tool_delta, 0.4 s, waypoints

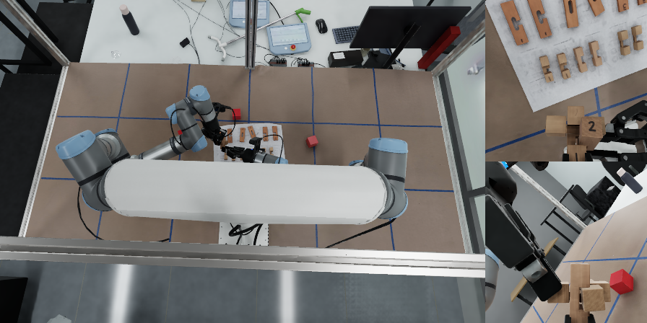R -100 1392 511, -91 22 36, 39 76 52, 18. L -132 1350 533, 18 92 -35, 93 -28 -25, 18. Camera 1635, -1 95 30, 100 1 0

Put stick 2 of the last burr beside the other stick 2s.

R503500484500500500482 L500500500500500500482
